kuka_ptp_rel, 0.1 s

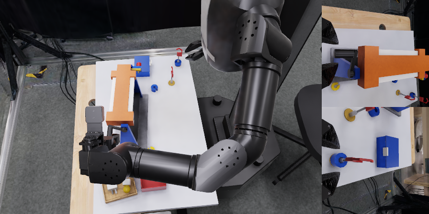R joints 64 -16 9 -96 -12 -31 -14, 80 -278 76, 80 -9 -59, -9 -100 2, 40. L joints -46 62 -51 -86 20 5 -76, 450 253 288, -6 -64 -77, -99 10 0, 31. Camera 312 724 1192, -5 -53 -85, -99 10 0

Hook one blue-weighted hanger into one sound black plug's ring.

R: PTP_REL {A1 -2.39, A2 0.88, A3 1.60, A4 5.63, A5 1.75, A6 -7.63, A7 -3.02}
R: GRIP(30.1)
L: GRIP(32.1)
